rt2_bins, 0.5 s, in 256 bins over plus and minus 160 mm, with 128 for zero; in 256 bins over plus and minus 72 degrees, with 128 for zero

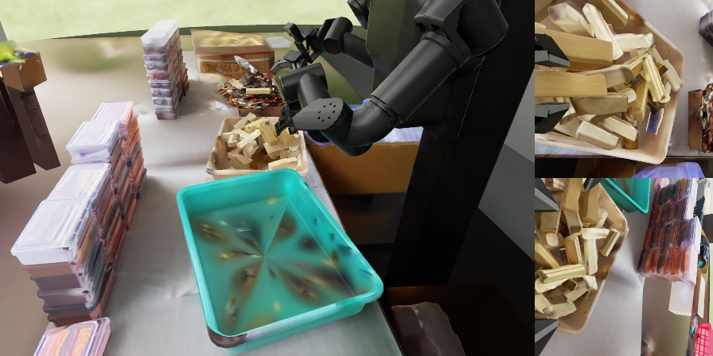R 261 -428 281, 75 33 -58, 39 -92 -2, 107. L 269 -208 168, 24 -58 -78, -96 -25 -11, 42. Camera 468 883 688, -11 -83 -54, -99 13 0

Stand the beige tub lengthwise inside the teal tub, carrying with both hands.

0 128 128 128 128 128 128 74 141 163 165 124 132 148 154
